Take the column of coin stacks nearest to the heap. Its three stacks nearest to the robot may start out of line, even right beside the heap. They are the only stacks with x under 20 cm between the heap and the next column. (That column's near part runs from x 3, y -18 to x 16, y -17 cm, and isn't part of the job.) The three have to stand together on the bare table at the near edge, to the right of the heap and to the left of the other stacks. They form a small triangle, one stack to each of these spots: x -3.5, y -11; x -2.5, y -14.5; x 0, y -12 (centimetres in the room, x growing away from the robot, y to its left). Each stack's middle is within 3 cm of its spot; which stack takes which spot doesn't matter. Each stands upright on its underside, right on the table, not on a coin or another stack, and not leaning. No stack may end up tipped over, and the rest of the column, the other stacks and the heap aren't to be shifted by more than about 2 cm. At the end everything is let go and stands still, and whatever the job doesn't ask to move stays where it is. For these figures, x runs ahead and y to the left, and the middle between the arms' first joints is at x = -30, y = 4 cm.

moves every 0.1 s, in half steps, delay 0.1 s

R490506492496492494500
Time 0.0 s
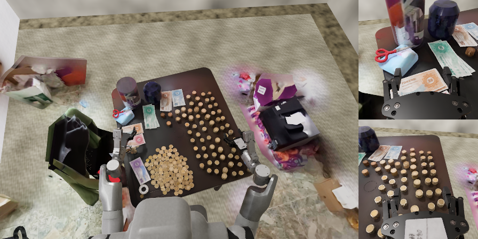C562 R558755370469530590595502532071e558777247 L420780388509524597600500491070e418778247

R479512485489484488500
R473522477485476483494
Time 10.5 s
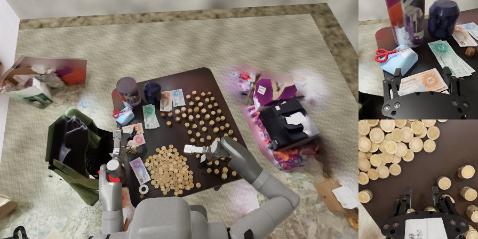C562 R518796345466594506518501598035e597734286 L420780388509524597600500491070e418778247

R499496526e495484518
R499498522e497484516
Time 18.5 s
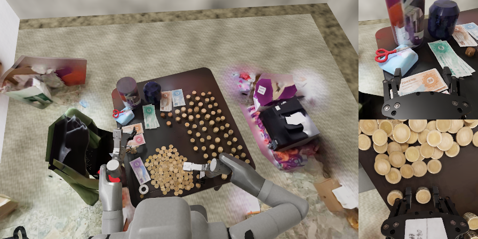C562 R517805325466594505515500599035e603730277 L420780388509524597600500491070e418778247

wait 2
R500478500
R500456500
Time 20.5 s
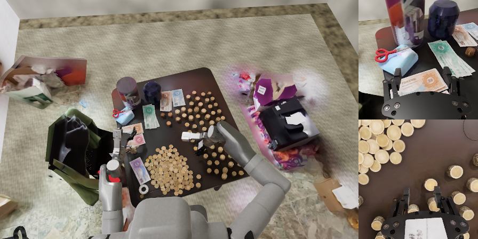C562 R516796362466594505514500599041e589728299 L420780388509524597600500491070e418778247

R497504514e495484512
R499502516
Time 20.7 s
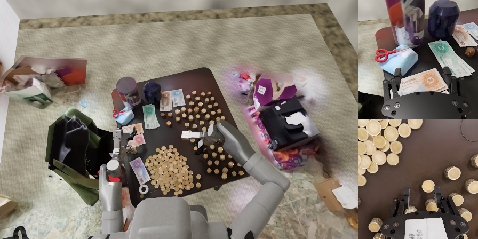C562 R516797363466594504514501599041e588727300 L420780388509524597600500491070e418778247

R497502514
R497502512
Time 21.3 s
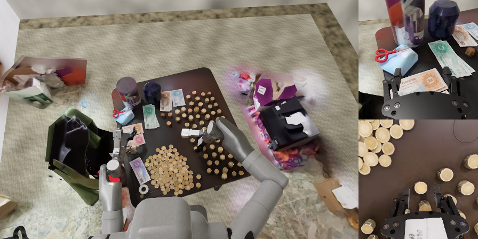C562 R516797366466594505514500599041e586727302 L420780388509524597600500491070e418778247

hold
R498516500
R498530500
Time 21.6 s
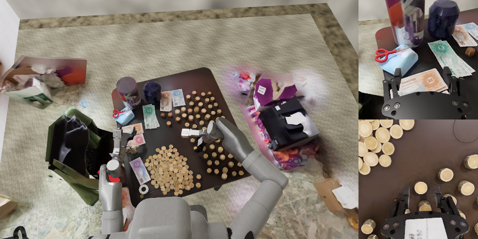C562 R515797367466594505514500599041e586727302 L420780388509524597600500491070e418778247

R500540498
R500542496
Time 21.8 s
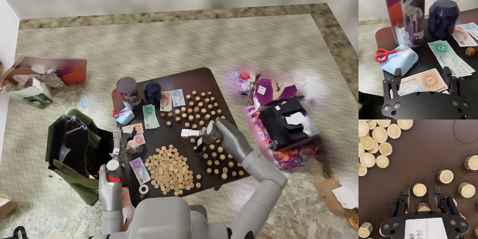C562 R515800367466594505514500599041e586728302 L420780388509524597600500491070e418778247

R500532496
R500520496
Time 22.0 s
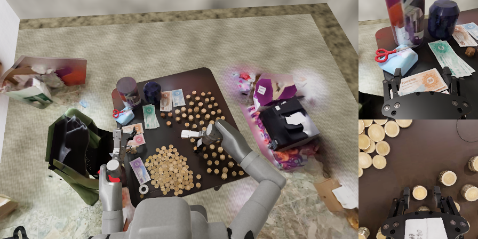C562 R515804367466594505514500599041e585729302 L420780388509524597600500491070e418778247

R500510498500502500470
R500506498500502500470
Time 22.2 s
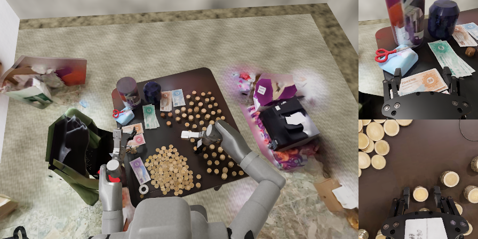C562 R515805367466594505514500599037e585730302 L420780388509524597600500491070e418778247

R498504496500500500479
R500502496500500500488
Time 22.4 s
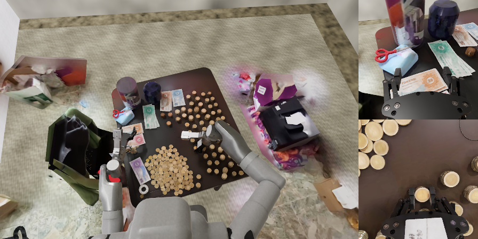C562 R515805367466594505514500599024e585730302 L420780388509524597600500491070e418778247

R500502498500500500488
R502502498500500500488
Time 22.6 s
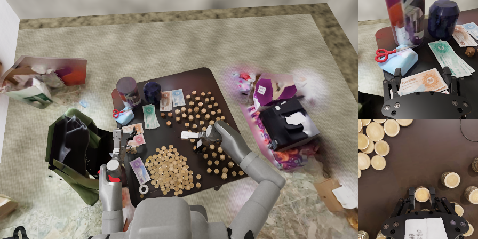C562 R515805367466594505514500599024e585730302 L420780388509524597600500491070e418778247

R502488498
R502472500
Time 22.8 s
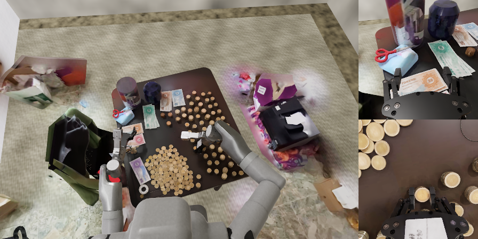C562 R515805366466594505514500599024e585730302 L420780388509524597600500491070e418778247

R500458502
R500452504
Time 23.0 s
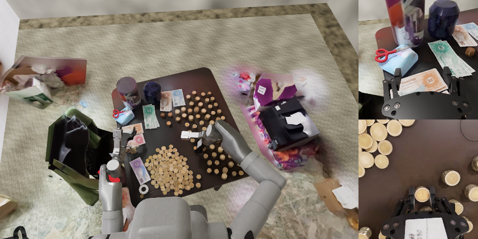C562 R515802366467594504514500599024e586729302 L420780388509524597600500491070e418778247

R500468504
R500486504
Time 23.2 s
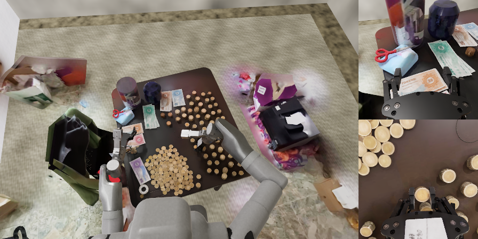C562 R515798366467594505514500599024e586727302 L420780388509524597600500491070e418778247

hold
hold
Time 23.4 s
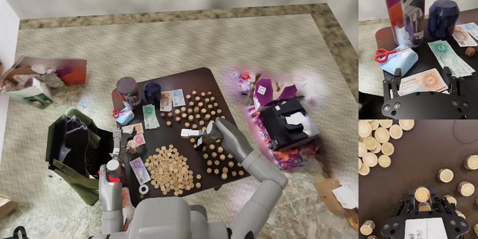C562 R515798367466594505514500599024e587727302 L420780388509524597600500491070e418778247

R507496470
R511496441
R512502451
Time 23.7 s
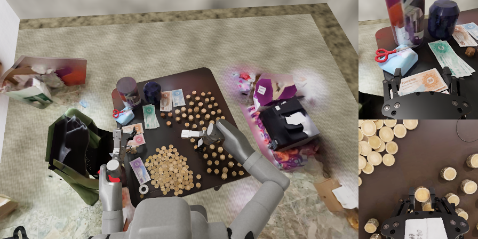C562 R516797363466594505514499599024e589727300 L420780388509524597600500491070e418778247

R512504449
R513502437
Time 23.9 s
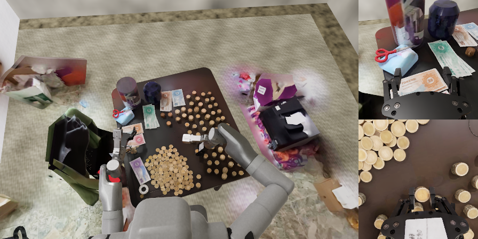C562 R517797358466594505514500599024e592726296 L420780388509524597600500491070e418778247

R516504423
R512504449
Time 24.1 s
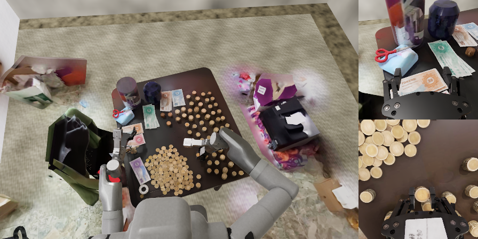C562 R518796351466594505514499599024e595726292 L420780388509524597600500491070e418778247

R512502451
R513502439
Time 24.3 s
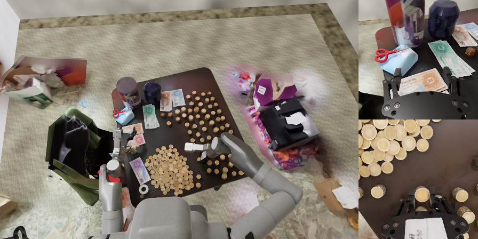C562 R520797346466594505514500599024e598726288 L420780388509524597600500491070e418778247

R517504425
R512504449
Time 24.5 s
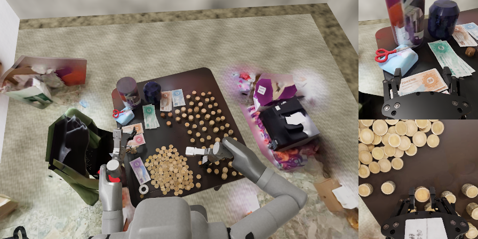C562 R521796340466594505514499599024e601725284 L420780388509524597600500491070e418778247

R512502449
R513502437
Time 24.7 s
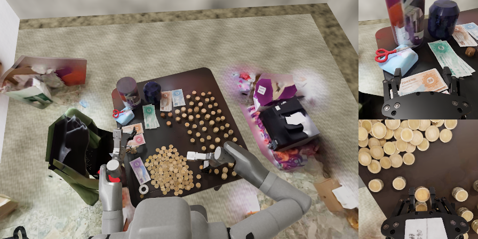C562 R522797335466594505514499599024e603724280 L420780388509524597600500491070e418778247

R515504427
R512504449
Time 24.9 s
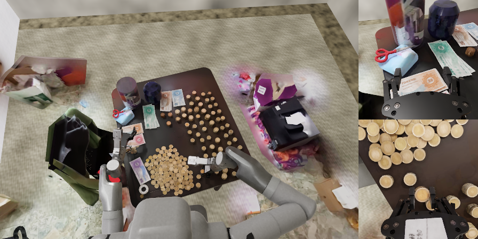C562 R523797329466594505514499599024e606722276 L420780388509524597600500491070e418778247

R510510459
R508516464
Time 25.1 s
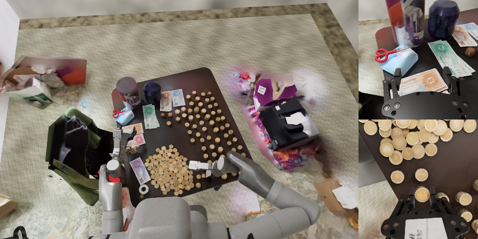C562 R524797324466594505514499599024e607720272 L420780388509524597600500491070e418778247

R508518462
R505512474
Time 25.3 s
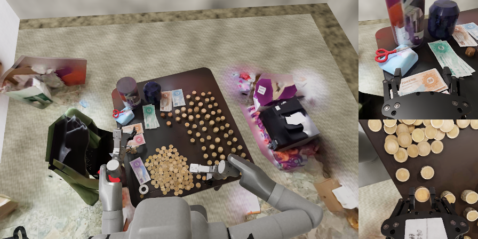C562 R525798321466594506514499599024e608719270 L420780388509524597600500491070e418778247

R503516488
R500522496
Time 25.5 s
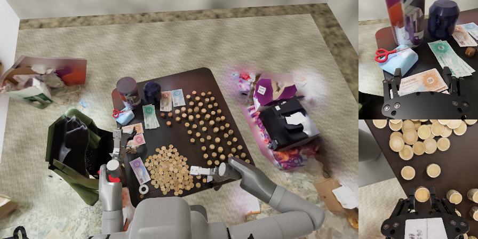C562 R525799319466594505514499599024e609719269 L420780388509524597600500491070e418778247

R502524496
R500518496
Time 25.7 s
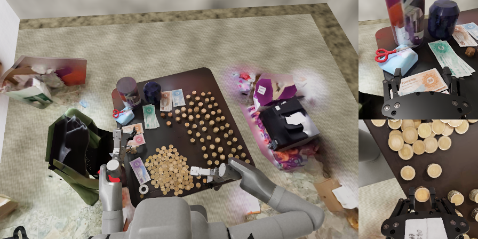C562 R526801319466594505514499599024e609719269 L420780388509524597600500491070e418778247

R500516498
R498514498
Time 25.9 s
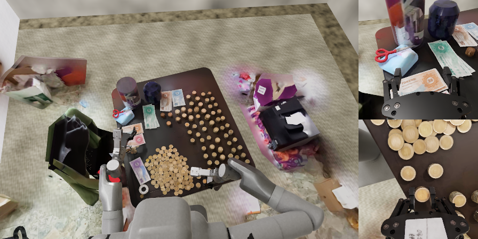C562 R526802319466594505514499599024e608720269 L420780388509524597600500491070e418778247

R498514498
R498516498
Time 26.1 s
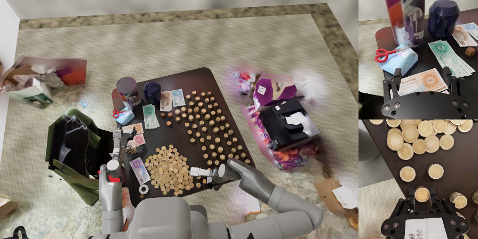C562 R526803319466594505514499599024e608720269 L420780388509524597600500491070e418778247

R500514498
R500508496498500500514
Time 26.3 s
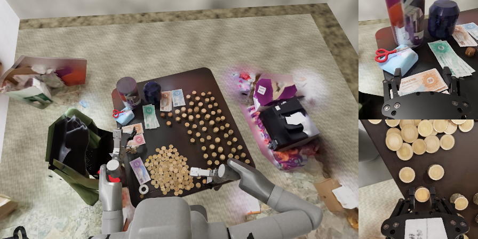C562 R526805319466594505514499599024e608720269 L420780388509524597600500491070e418778247

R500504498498500500512
R498504498500500500510
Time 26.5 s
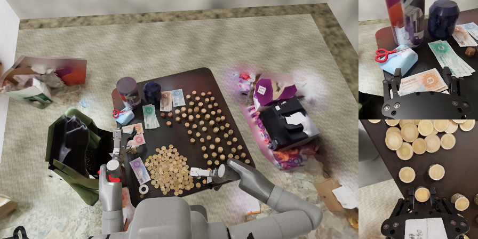C562 R526805319466594505514500599030e608721269 L420780388509524597600500491070e418778247

hold
R498502496
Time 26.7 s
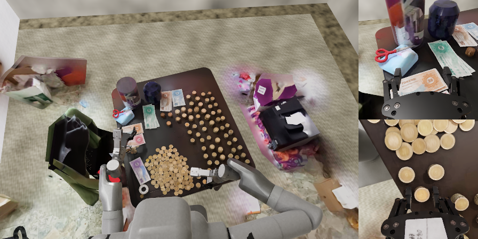C562 R526805319466594505514500599035e608721269 L420780388509524597600500491070e418778247

R500502496
R500502496
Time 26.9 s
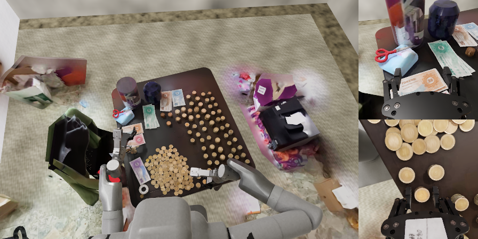C562 R526805319466594505514500599035e608721269 L420780388509524597600500491070e418778247

R500504496
R500504496
R500504498
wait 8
R500476500
R500454500
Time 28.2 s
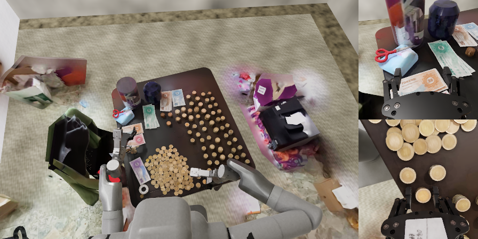C562 R526805318466594505514500599035e608721269 L420780388509524597600500491070e418778247

R512426509502500502534
R525414515502500500534
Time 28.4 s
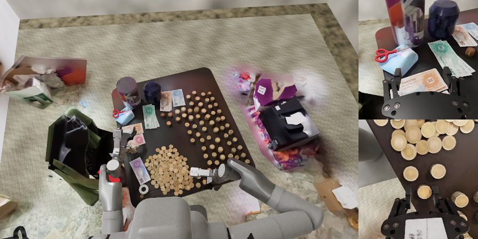C562 R526800317466594504514501599040e609719268 L420780388509524597600500491070e418778247

R537422522504500500524
R541436524504500500507
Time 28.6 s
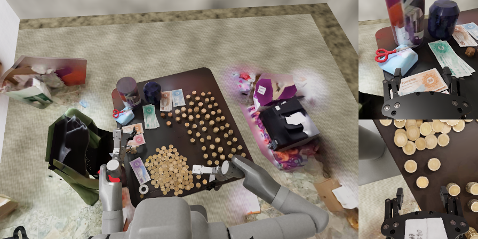C562 R528792318466594503514502599065e610715266 L420780388509524597600500491070e418778247

R531466517
R513486511
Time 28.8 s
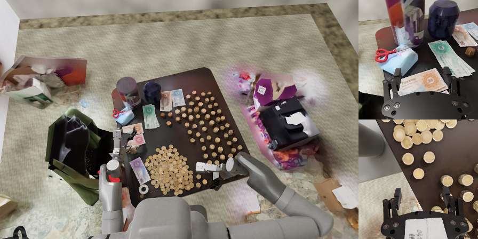C562 R532787320466594503514501599069e611713264 L420780388509524597600500491070e418778247

R502496504
R500496504
